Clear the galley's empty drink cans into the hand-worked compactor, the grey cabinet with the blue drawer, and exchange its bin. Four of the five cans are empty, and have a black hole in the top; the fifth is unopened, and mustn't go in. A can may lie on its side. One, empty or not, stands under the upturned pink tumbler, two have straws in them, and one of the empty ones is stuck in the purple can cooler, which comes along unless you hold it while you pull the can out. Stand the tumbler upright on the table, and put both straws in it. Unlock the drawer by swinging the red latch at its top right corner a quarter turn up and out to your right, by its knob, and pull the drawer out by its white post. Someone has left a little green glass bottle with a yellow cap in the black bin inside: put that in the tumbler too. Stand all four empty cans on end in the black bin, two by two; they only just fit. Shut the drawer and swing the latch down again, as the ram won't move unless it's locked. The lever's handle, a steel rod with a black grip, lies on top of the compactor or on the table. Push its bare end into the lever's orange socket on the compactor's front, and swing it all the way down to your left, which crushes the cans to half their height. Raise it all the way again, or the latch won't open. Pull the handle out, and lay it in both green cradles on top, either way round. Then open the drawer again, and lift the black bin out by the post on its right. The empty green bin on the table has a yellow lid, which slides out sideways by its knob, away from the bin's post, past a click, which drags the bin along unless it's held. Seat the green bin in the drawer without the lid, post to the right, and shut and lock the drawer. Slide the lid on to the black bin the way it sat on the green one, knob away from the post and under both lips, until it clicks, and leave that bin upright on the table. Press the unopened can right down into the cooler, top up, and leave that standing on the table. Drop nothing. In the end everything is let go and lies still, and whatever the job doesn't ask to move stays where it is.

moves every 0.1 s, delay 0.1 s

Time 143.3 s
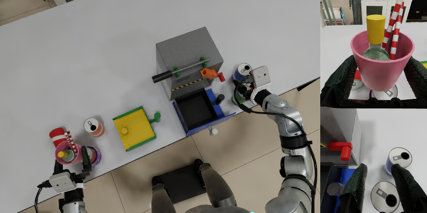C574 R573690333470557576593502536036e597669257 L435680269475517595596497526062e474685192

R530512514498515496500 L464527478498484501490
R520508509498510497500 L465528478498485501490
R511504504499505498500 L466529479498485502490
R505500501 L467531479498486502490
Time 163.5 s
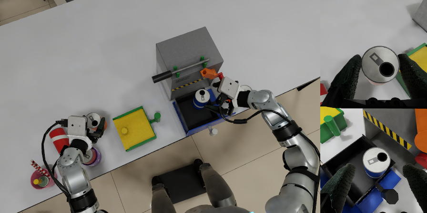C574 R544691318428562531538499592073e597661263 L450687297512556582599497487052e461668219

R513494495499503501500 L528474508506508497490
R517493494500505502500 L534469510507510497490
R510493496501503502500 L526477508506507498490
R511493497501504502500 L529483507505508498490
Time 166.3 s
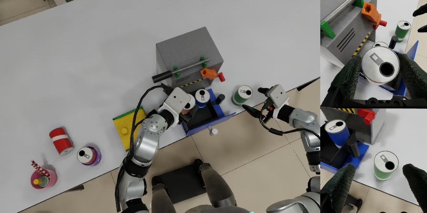C574 R579691316441555560572501570073e611662243 L525673307557555561573498432052e482664245

R509503501500503500500 L512499501499502502490
R508503500 L511498501500502502490
R508503500 L511498501500502502490
R508503500500503499500 L511497501500503502490
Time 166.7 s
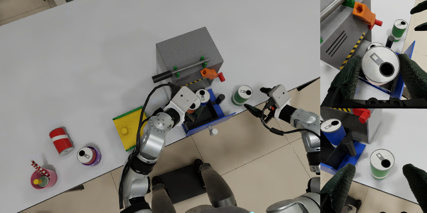C574 R581691317443554562573500568073e611662243 L529674307558558558572498430052e485662246

R508504500 L511498501499502502490
R506503499 L509498501
R504502499 L507497501
R504502499 L504497501
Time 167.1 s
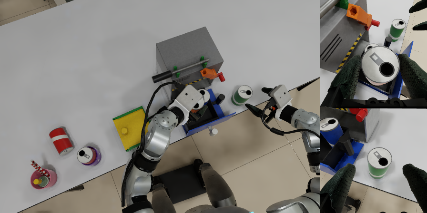C574 R583692317444554563574500567073e611663243 L531674307558559556571498429052e486661248

R504502499 L504496500e498495501
R504502499 L504496500e498495501
R503501499 L506496499
L505497500
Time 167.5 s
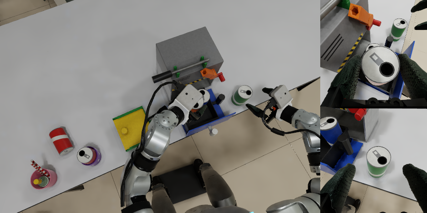C574 R583692317445554563575499566073e611663242 L531674307557560556571499430052e486660248

L501497500
L500498501
hold
hold
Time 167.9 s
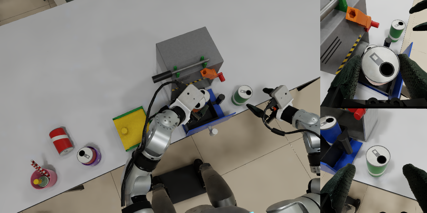C574 R584692317445555563575499566073e611663242 L532673307558559556570499429052e486660248

hold
hold
L498512501
L497524502
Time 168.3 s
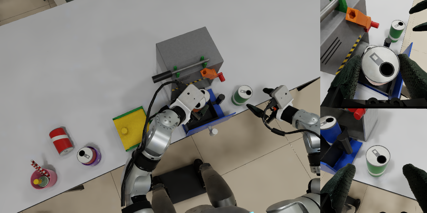C574 R584692317445555563575499566073e611663242 L532674307558559556570499429052e486660248

L497531505
L496531507
L494529511
L493527514
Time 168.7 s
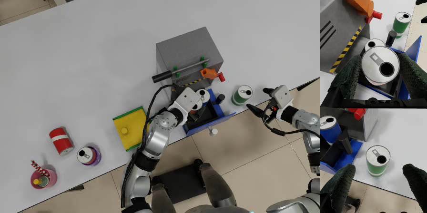C574 R584692317445555563575499566073e611663242 L531683309558559556571498429052e485664246

L494518511
L495518508
L497517506
L497518507
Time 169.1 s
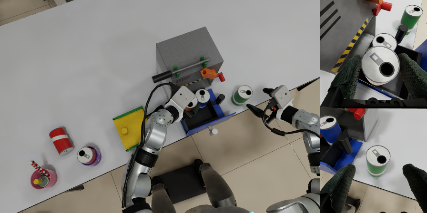C574 R584692317445555563575499566073e611663242 L529690313557559557571499430052e486665246

L498513504
L498512502
L500511501
L499512501
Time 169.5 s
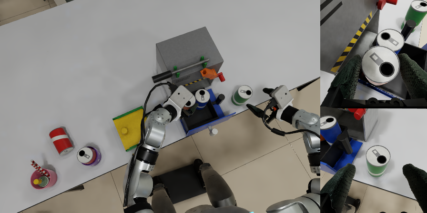C574 R584692317445555563575499566073e611663242 L528694315557559557571499430052e487666246

L499512500
L500511500
L500511500
L500509500
